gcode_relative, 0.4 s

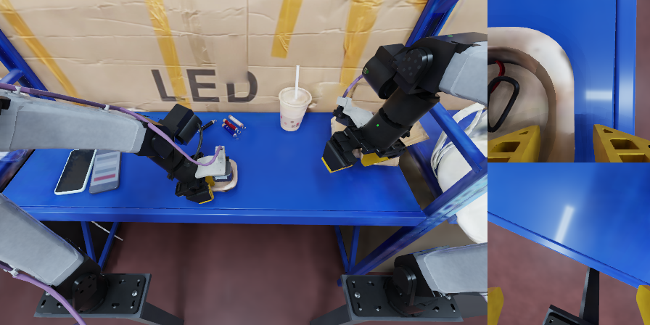R 225 -222 148, 3 25 -97, 35 -91 -22, 92. L 234 91 30, 2 -47 -88, -100 -3 0, 32. Camera -89 -7 542, 63 2 -78, 1 -100 -2

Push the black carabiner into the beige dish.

T1 G91 G1 X0.0 Y0.0 Z0.0 A0.0 B0.0 C0.0 S93.0
T2 G91 G1 X-1.6 Y18.4 Z61.5 A-0.4 B-1.5 C0.1 S48.0
